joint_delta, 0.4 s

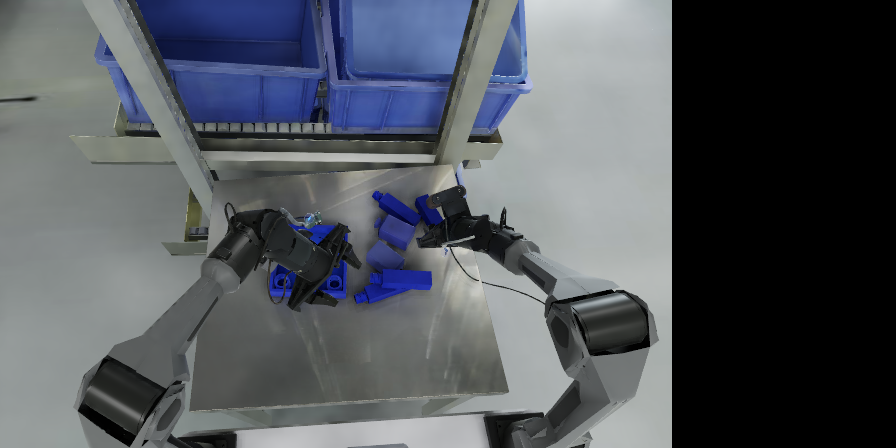R joints 9 106 -58 29 12 -35, 433 -209 21, 56 18 -81, -29 96 1, 30. L joints -29 98 -80 -32 66 -66, 273 18 143, -5 -53 -85, -74 59 -32, 63. Camera -7 32 849, 49 -1 -87, -6 -100 -2

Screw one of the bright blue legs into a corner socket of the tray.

R511414486405569597470 L497502501503496497499
